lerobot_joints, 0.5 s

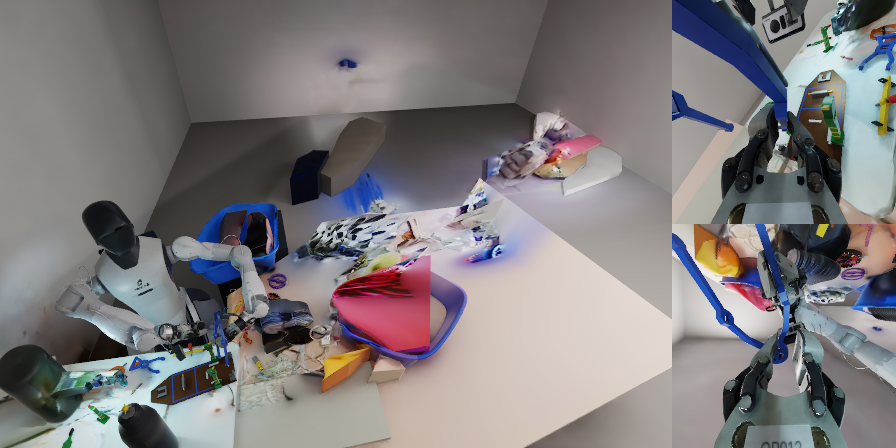R joints -144 96 125 -70 -158 42 13, 458 192 340, -1 86 -51, -98 -10 -15, 21. L joints 40 -31 -23 -72 78 -38 55, 492 219 245, 26 -96 -11, -86 -18 -48, 10. Camera 1532 217 1658, -66 42 -62, 53 85 0
{"right_j1.pos": -144.0, "right_j2.pos": 96.1, "right_j3.pos": 125.2, "right_j4.pos": -70.0, "right_j5.pos": -157.7, "right_j6.pos": 41.9, "right_j7.pos": 13.0, "right_grip.pos": 16, "left_j1.pos": 40.0, "left_j2.pos": -31.0, "left_j3.pos": -23.0, "left_j4.pos": -72.1, "left_j5.pos": 77.8, "left_j6.pos": -38.1, "left_j7.pos": 55.4, "left_grip.pos": 8}

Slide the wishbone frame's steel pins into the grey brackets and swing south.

{"right_j1.pos": -138.9, "right_j2.pos": 91.5, "right_j3.pos": 124.6, "right_j4.pos": -73.2, "right_j5.pos": -158.0, "right_j6.pos": 45.5, "right_j7.pos": 12.5, "right_grip.pos": 17, "left_j1.pos": 40.0, "left_j2.pos": -31.0, "left_j3.pos": -23.0, "left_j4.pos": -72.1, "left_j5.pos": 77.8, "left_j6.pos": -38.1, "left_j7.pos": 55.4, "left_grip.pos": 0}
